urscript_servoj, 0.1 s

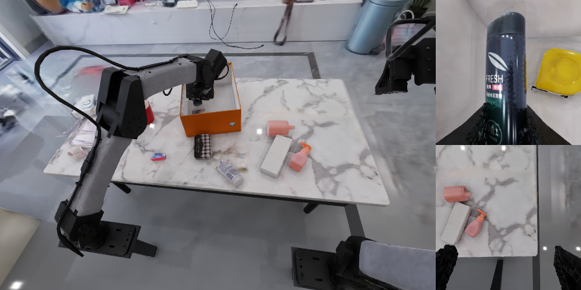R joints -14 78 99 -84 -5 -12, 279 -360 307, 46 -2 -89, -2 -100 1, 94. L joints -28 147 128 -51 -36 -34, 549 138 48, 52 40 -75, 30 -91 -27, 33. Camera -41 -76 552, 56 15 -81, 14 -99 -8
servoj([-0.2453, 1.3619, 1.7235, -1.4620, -0.0929, -0.2064]) # right
rq_move(0) # right
servoj([-0.4854, 2.5686, 2.2424, -0.8900, -0.6331, -0.5941]) # left
rq_move(167) # left

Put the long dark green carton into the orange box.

servoj([-0.4812, 2.5891, 2.2337, -0.8618, -0.6345, -0.5651]) # left
rq_move(255) # left
